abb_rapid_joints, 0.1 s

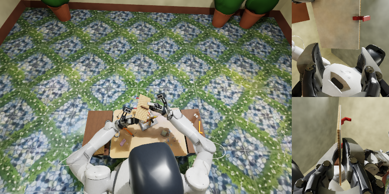R joints -40 -55 22 -78 82 -32 51, 472 6 393, 12 83 55, 13 54 -83, 4. L joints 69 -49 -40 -90 -88 -37 -65, 376 91 374, 14 -73 67, 1 68 73, 63. Camera 40 28 1324, 46 -1 -89, 3 -100 2
T_ROB_R: MoveAbsJ [-39.5,-54.8,21.5,-77.6,81.7,-31.7,50.8], vmax, fine, tool0;
T_ROB_R: g_MoveTo 4.0;
T_ROB_L: MoveAbsJ [69.0,-49.1,-39.5,-90.5,-88.4,-36.6,-65.5], vmax, fine, tool0;
T_ROB_L: g_MoveTo 63.0;

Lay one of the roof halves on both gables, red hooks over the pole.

T_ROB_R: MoveAbsJ [-37.9,-44.5,19.8,-85.5,85.2,-17.5,51.7], vmax, fine, tool0;
T_ROB_R: g_MoveTo 0.0;
T_ROB_L: MoveAbsJ [62.4,-47.3,-40.5,-83.2,-83.7,-35.1,-74.8], vmax, fine, tool0;
T_ROB_L: g_MoveTo 26.0;
